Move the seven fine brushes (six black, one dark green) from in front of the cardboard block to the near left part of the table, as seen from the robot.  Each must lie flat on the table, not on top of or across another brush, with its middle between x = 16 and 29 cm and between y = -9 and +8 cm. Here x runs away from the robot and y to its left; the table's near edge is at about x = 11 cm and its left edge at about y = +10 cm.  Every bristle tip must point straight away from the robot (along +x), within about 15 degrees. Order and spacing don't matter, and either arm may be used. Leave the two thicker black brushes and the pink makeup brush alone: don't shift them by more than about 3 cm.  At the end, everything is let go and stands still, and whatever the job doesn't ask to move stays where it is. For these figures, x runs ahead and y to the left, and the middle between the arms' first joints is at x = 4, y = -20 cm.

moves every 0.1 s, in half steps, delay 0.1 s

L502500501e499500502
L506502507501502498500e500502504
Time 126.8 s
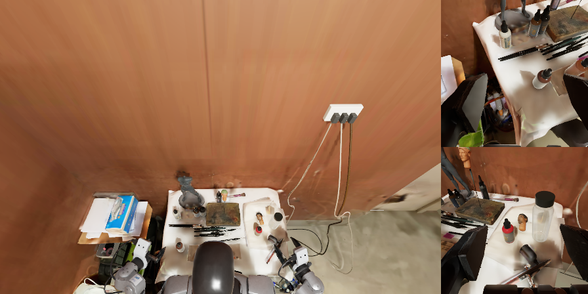C550 R566728311463525590593505536080e550734244 L429727309534556576592496461080e429728246

L514504513502506496500e500506511
L524506521503512493500e499508517
L531506529504516491500e500510522
L542508535505518489500e500512526
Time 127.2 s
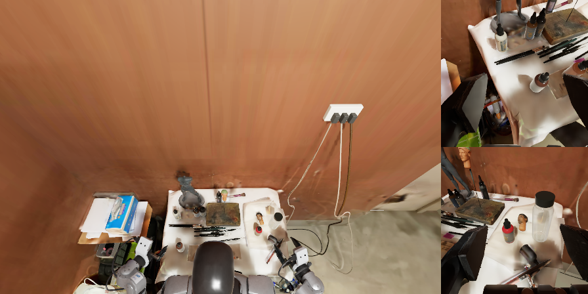C550 R566728311463525590593505536080e550734244 L431728311539554575590494458080e429729248

L553508540505522487500e499514532
L563506542506526485500e500514537
L573506544508530486500e500514541
L581502545508532486500e500514546
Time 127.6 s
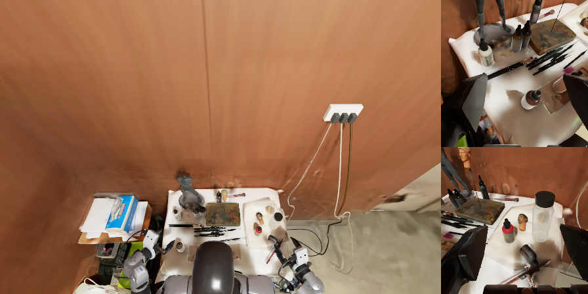C550 R566728311463525590593505536080e550734244 L439729318552547571584488447080e429731254

L591500546509536484500e501512553
L599496542507538483500e502510557
L608494537508540486500e503508560
L615492532507540488500e504504562
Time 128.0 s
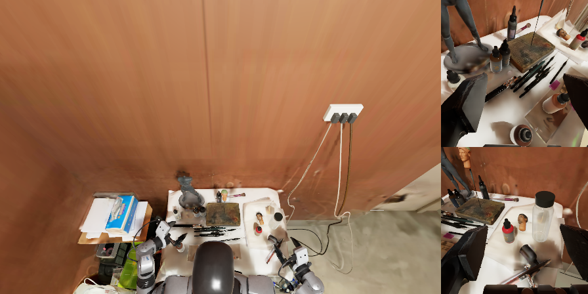C550 R566728311463525590593505536080e550734244 L454729327569537562571485431080e429734263

L620490525507542490500e506500563
L624488516504544491500e506496568
L623488507503544493500e509492567
L623492496502542494500e511490566
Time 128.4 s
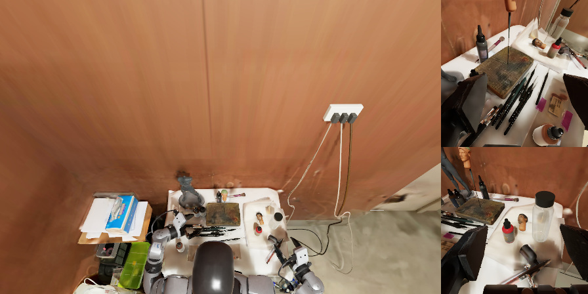C550 R566728311463525590593505536080e550734244 L474727332584530546552484416080e430734274

L620494488503540499500e514486565
L617498480501540503500e514480565
L609504473501538507500e515476563
L601510467501534509500e514472558
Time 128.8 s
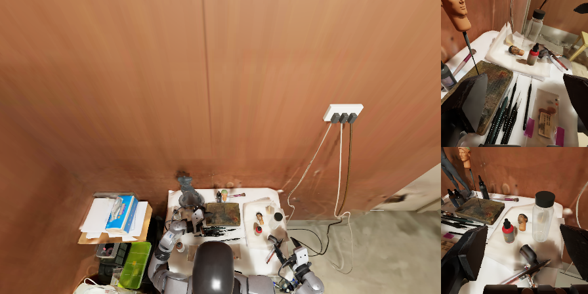C550 R566728311463525590593505536080e550734244 L494726331592530526531485406080e433731286

L591516465499532513500e515470556
L578522464498528514500e516466555
L567530465498524519500e517464551
L555536467500520522500e515462546
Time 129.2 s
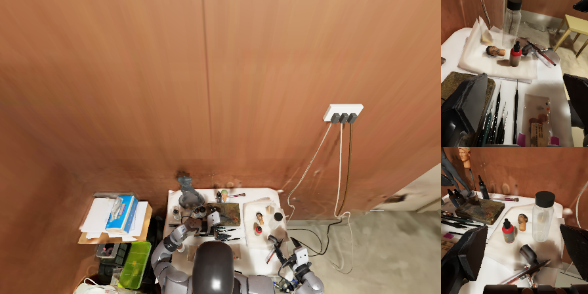C550 R566728311463525590593505536080e550734244 L509729326592538509515486402080e435726296

L544538473501516524500e516460544
L532542477501512524500e516460539
L520542483502510525500e514460534
L511542489504506526500e513460530
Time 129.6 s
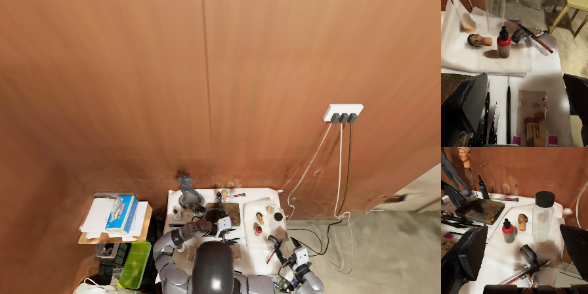C550 R566728311463525590593505536080e550734244 L516737321586552501508488401080e438719303

L503540497504502526500e514460528
L497538503504500526500e512462523
L491534507506498522500e511464520
L489528511507498520500e510468517
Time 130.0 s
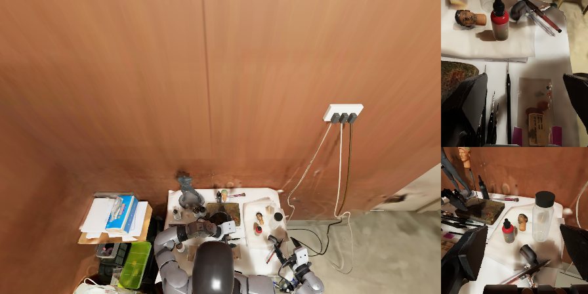C550 R566728311463525590593505536080e550734244 L516746320575566500508491401080e440713307

L488522512507498518500e509470515
L489516515508496517500e510474513
L492510514508496512500e507478509
L497502512506498507500e506482507
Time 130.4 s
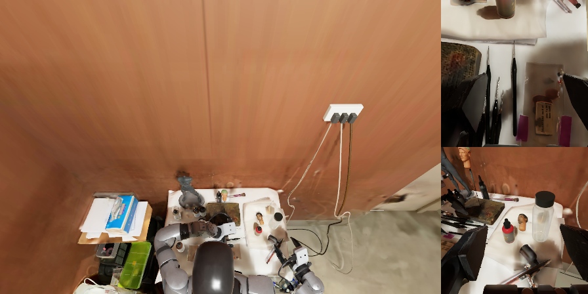C550 R566728311463525590593505536080e550734244 L513752322566575504511495401080e441709309

L502494512506500502500e504486506
L506488511e503490503
L509484510506500496500
L509482508506500496500
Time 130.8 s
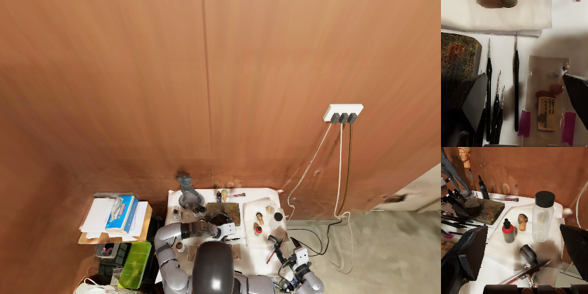C550 R566728311463525590593505536080e550734244 L512754322563577505512496401080e442708310

L509482508506500496500
L510482507504502495500
L510482507504502495500
L510482507504502495500
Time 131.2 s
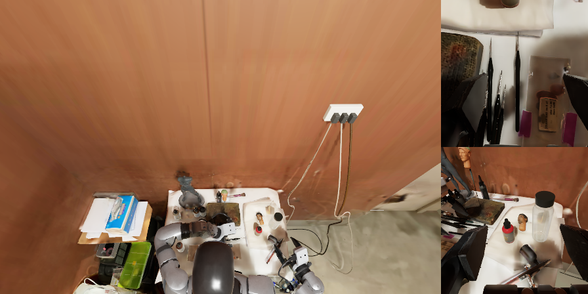C550 R566728311463525590593505536080e550734244 L512754322563577505513496401080e442708310

L509482508506502496500
L509482508506502496500
L509482508506502496500
L508482508506500496500
L508482508504502495500
L508486506
L508486508
L507486509
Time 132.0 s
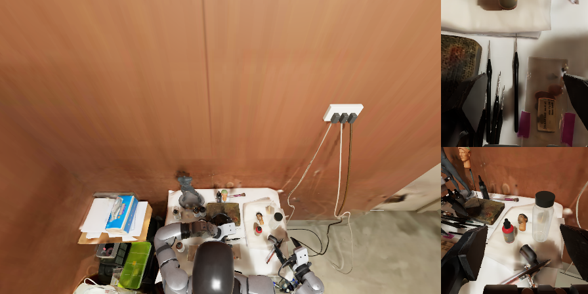C550 R566728311463525590593505536080e550734244 L512753322564577505512496401080e441708310

L507486509
L507486509
L507488509
L507488509
L507488509
L506488507
L506486507
L506486507
L506488507
L506488507
L506488507
L504498506505500498460
L502508505505500498460
L500516504505500498460
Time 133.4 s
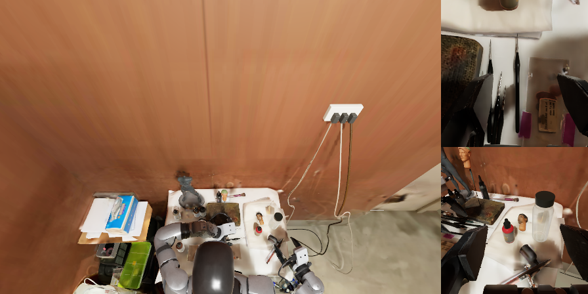C550 R566728311463525590593505536080e550734244 L512754322564577505512496401058e441708310

L498518504503500497470
L499510506503500497482
L501510507503500499493
L501510507
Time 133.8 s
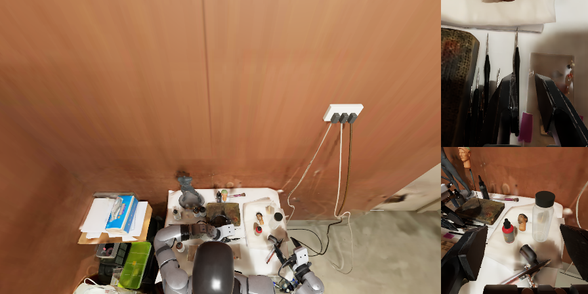C550 R566728311463525590593505536080e550734244 L512758322564576505512497401019e441710309

L500512504
L503510503
L503508503
L502508505
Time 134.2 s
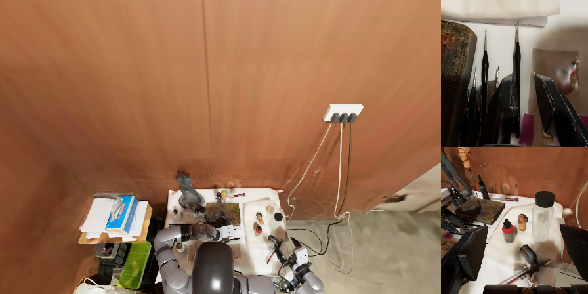C550 R566728311463525590593505536080e550734244 L511761322564577505512497401019e441711308

L505506504
L505506504
L505504504
L505504504
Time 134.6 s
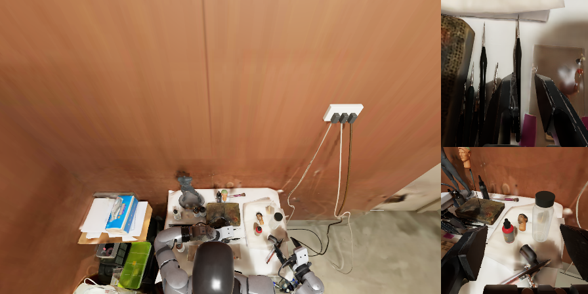C550 R566728311463525590593505536080e550734244 L510763322564577506513497401019e441713308

L505502504
L505502504
L505502504
L506500502
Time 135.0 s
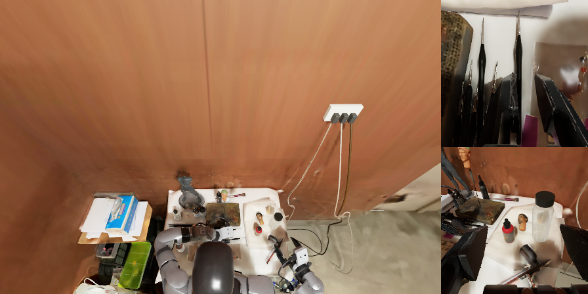C550 R566728311463525590593505536080e550734244 L510765322564577506513497401019e441713307

L506498502
L506500502
L505500504
L505502504
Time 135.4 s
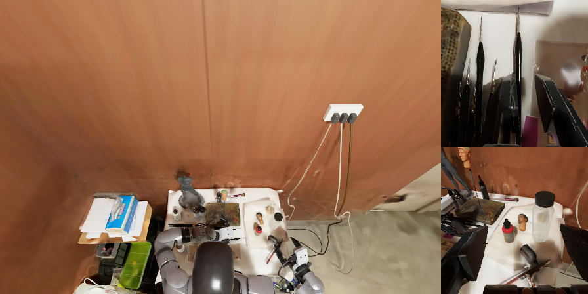C550 R566728311463525590593505536080e550734244 L510766322564577506513497401019e441714307

L507502505
L507502503
L506502502
L506498502
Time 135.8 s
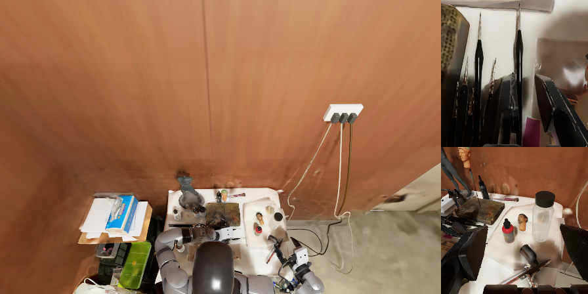C550 R566728311463525590593505536080e550734244 L510767322564577506513497401019e441715307

L505496504
L505494504
L507494505
L507494505
L505494504
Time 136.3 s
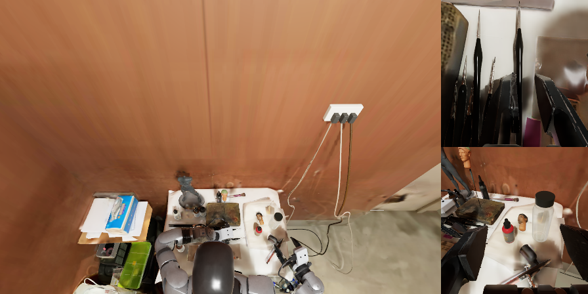C550 R566728311463525590593505536080e550734244 L510768322564577506513497401019e441715307

L506492502
L506492502
L506492502
L506492502
L506492502
L506492502
L506492502
L506492502
L506494502
L505494504
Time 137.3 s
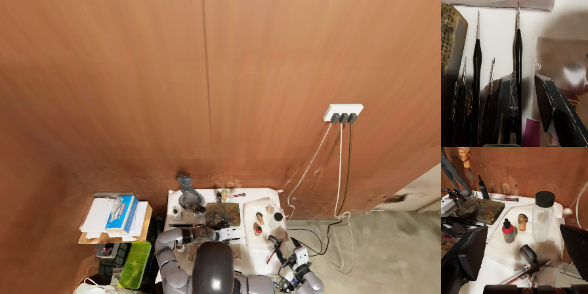C550 R566728311464525590593505536080e550734244 L510768322564576506512497401019e441715307

L503494503
L503494503
L503494503
L504494506
L502496505
L502496505
L502496505
L502496505
L502496505
L500498504
L499500506
L498502506
L498506506
L497510501
L497510501
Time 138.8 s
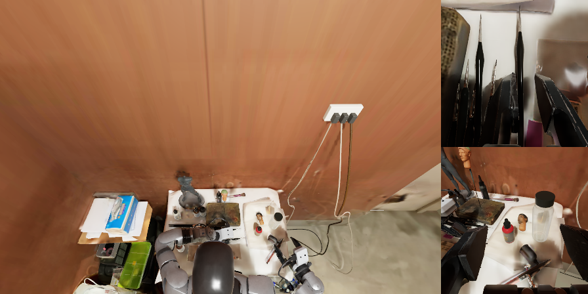C550 R566728311464525590593505536080e550734244 L510768323565576506512498401019e441715307

L499510497
L501510498
L499510497
L499508497
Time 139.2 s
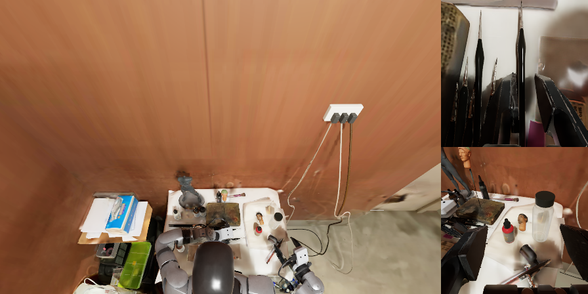C550 R566728311464525590593505536080e550734244 L510769323565576507512498401019e441716307

L498510499
L498512499
L499512497
L499508497
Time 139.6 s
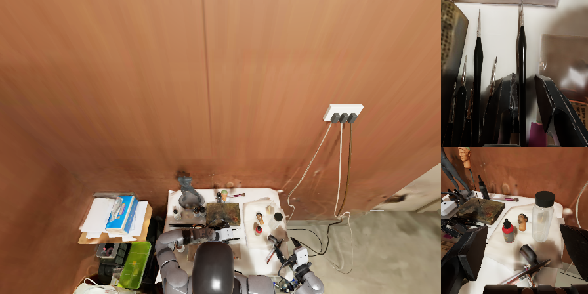C550 R566728311464525590593505536080e550734244 L510770323565576507512498401019e441716306

L499508497
L497508497
L497508497
L495508496
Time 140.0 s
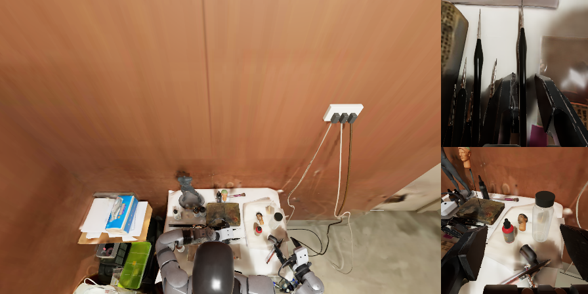C550 R566728311464525590593505536080e550734244 L511770323565575507512499401019e441717306

L495508496
L495508496
L495508496
L495508496
L495506496
L494506498
L494506498499500502481
L496506498499500502482
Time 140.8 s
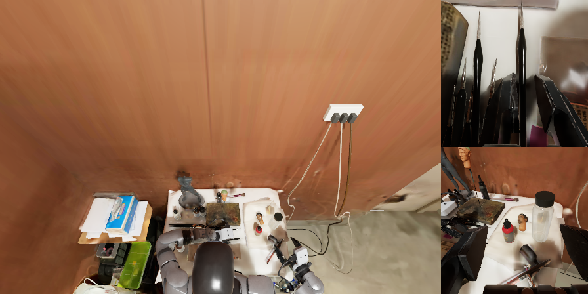C550 R566728311464525590593505536080e550734244 L511770322566575506511498401013e441717306

L496506500501500503493
L493506501
L493506501
L494506499
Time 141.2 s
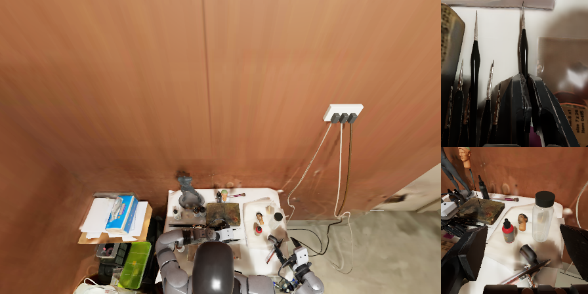C550 R566728311464525590593505536080e550734244 L511770322566575506511498401004e441717306

L493496501
L493484501
L495472502
L498460506
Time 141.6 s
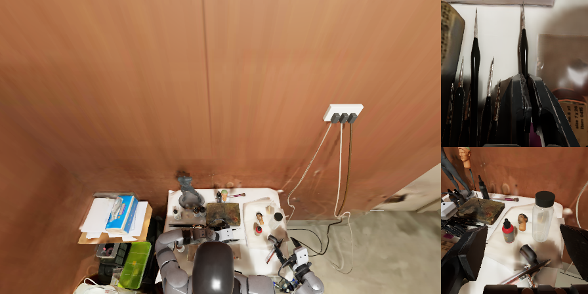C550 R566728311464525590593505536080e550734244 L510770322564576506511498401004e441716306

L506464507
L507474505
L507486505
L508486506
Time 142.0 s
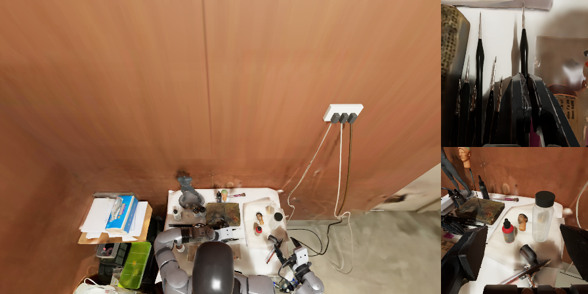C550 R566728311464525590593505536080e550734244 L509767322564577505511498401004e440714307

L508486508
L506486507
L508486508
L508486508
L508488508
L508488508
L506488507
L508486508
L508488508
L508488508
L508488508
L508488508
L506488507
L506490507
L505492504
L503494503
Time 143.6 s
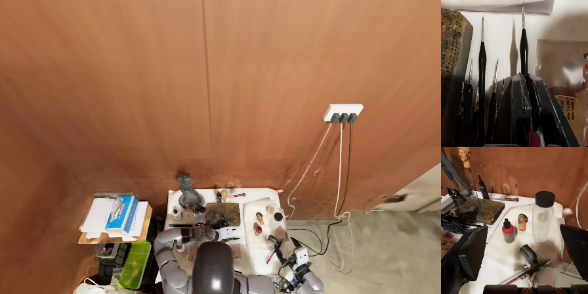C550 R566728311464525590593505536080e550734244 L510766322564576506511498401004e440713307

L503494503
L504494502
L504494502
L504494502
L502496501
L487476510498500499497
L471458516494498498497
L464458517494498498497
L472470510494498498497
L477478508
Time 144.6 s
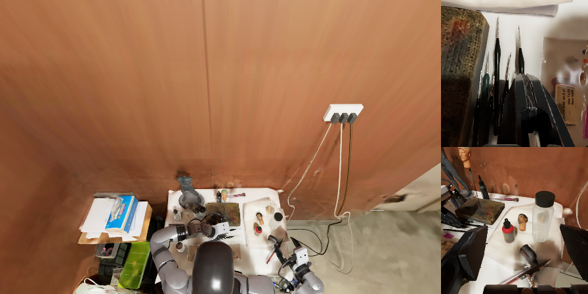C550 R566728311464525590593505536080e550734244 L505760326564576506513497401000e437709306

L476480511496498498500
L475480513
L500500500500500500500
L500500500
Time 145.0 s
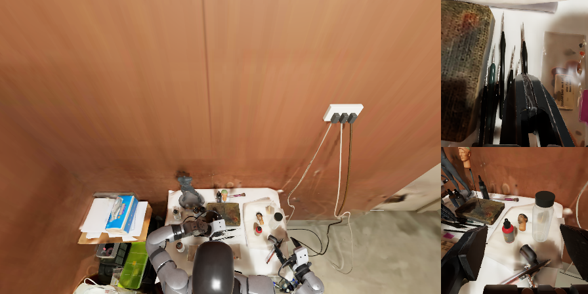C550 R566728311464525590593505536080e550734244 L501757327564576505514495401000e434707305

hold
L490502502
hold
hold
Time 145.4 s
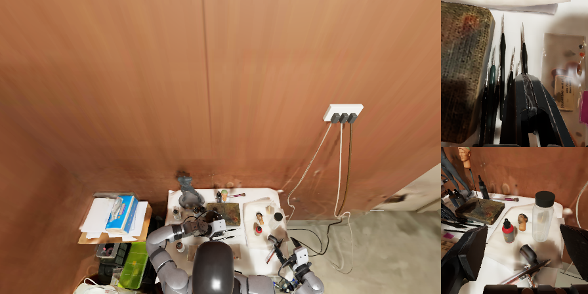C550 R566728311464525590593505536080e550734244 L502757327565576505513495401000e434707305

L502508496500498500518
L505516493500498500518
L508520491500498500514
L508514492
L504514495
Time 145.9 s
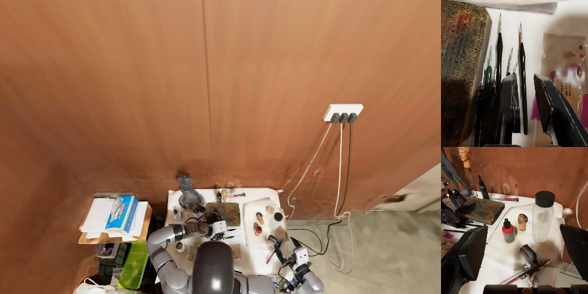C550 R566728311464525590593505536080e550734244 L503759326565576505514495401017e435708305

L504516495502498501500
L505518493
L504516495
L502512496
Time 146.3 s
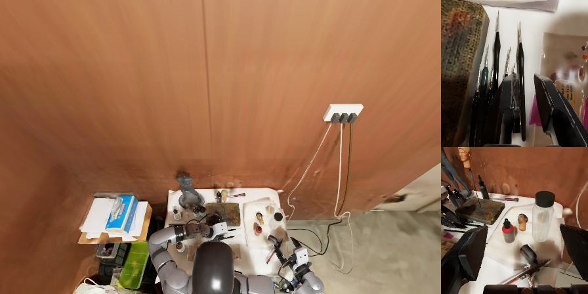C550 R566728311464525590593505536080e550734244 L504761325565576506515496401017e435710305

L502512496500498500500
L501514498
L502514496
L502512496502498501500
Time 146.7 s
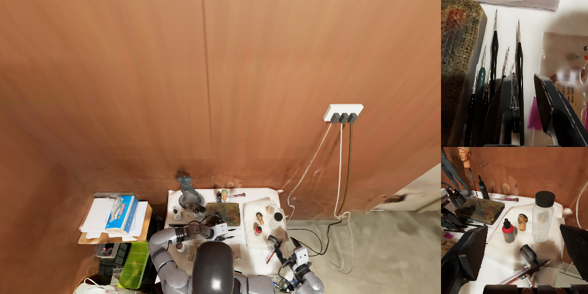C550 R566728311464525590593505536080e550734244 L504763325565576507516496401017e436711305

L502512496
L502512494
L502510494
L502510496
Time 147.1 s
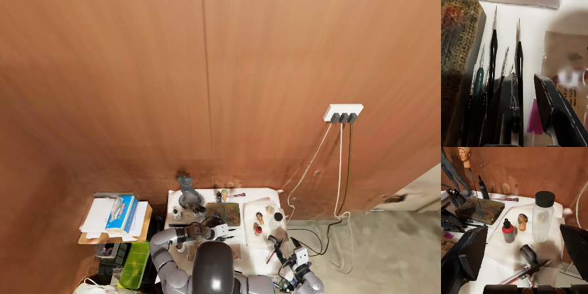C550 R566728311464525590593505536080e550734244 L505764324565576508517496401017e436712305

L502512496
L500514496499498502500
L499514497
L499512497502498501500
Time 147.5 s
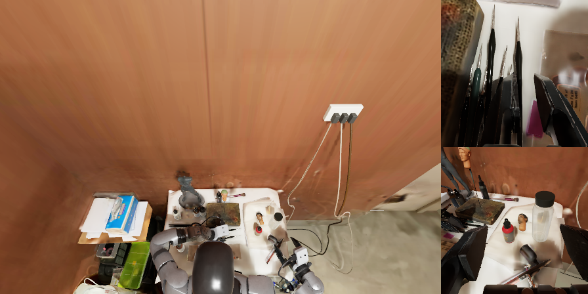C550 R566728311464525590593505536080e550734244 L505765324565576509517497402017e437713305

L499514497
L500512496
L499510497
L499506497
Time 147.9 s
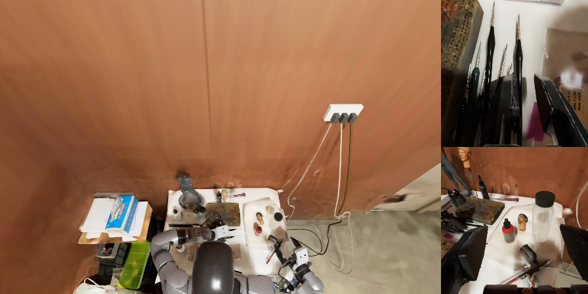C550 R566728311464525590593505536080e550734244 L505767324565576510518497402017e437714305

L499506497
L500504496
L500504496
L499506497
L500504496
L499504497
L498504495
L498504495
L500504496
L499504497
L498506495
L498504495
L497504497
L500504496
L500504496
L499504497
L497504497
L499504497
L499504497
L499504497
L497504497
L497504497
L499504497
L499508497
L497510497
L497510497
L499510497
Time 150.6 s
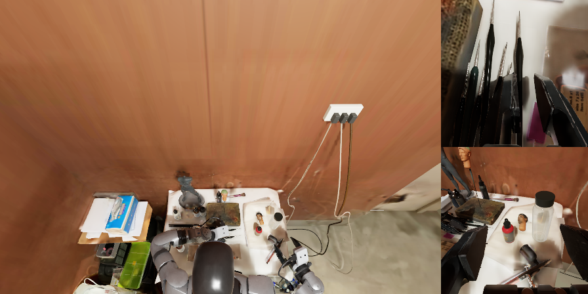C550 R566728311464525590593505536080e550734244 L505768324564576510518498402017e437714305

L498510499
L499510497
L500510496
L501510494
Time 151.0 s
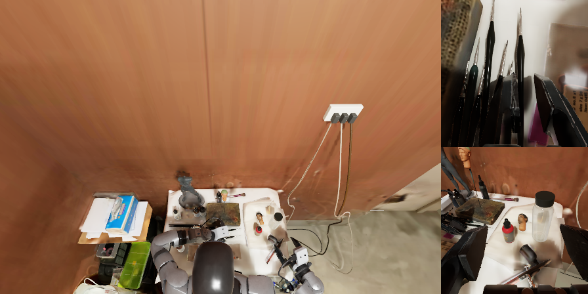C550 R566728311464525590593505536080e550734244 L505769324564576511518498402017e437715305

L500508496
L500506496
L501504494
L499506491
